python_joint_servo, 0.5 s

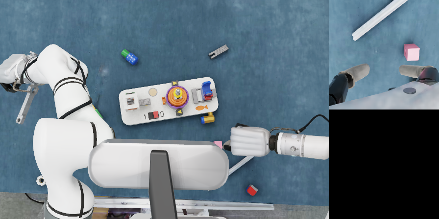R joints 63 -78 -40 -77 -110 78 -22, 260 -185 80, -2 3 -100, -1 100 3, 43, tips -3 89 132, -16 125 153, -14 79 81, -30 80 71, -46 83 61. L joints -116 -76 61 -74 28 -39 -73, 410 386 221, -1 -25 -97, 36 90 -24, 9, tips -2 95 117, 20 107 143, 18 80 82, 34 81 71, 54 79 71. Camera 199 41 1120, 15 0 -99, 1 -100 0
right.servo_j([1.105, -1.356, -0.706, -1.350, -1.927, 1.353, -0.391])
right.gripper.move(0.043)
right.move_thumb(-0.003, 0.089, 0.132)
right.move_index(-0.016, 0.125, 0.153)
right.move_middle(-0.014, 0.079, 0.081)
right.move_ring(-0.030, 0.080, 0.071)
right.move_little(-0.046, 0.083, 0.061)
left.servo_j([-2.023, -1.329, 1.063, -1.294, 0.492, -0.672, -1.266])
left.gripper.move(0.009)
left.move_thumb(-0.002, 0.095, 0.117)
left.move_index(0.020, 0.107, 0.143)
left.move_middle(0.018, 0.080, 0.082)
left.move_ring(0.034, 0.081, 0.071)
left.move_little(0.054, 0.079, 0.071)

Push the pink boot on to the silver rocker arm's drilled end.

right.servo_j([1.121, -1.370, -0.707, -1.367, -1.940, 1.328, -0.440])
right.gripper.move(0.040)
right.move_index(-0.015, 0.126, 0.153)
left.gripper.move(0.000)
left.move_thumb(-0.002, 0.094, 0.117)
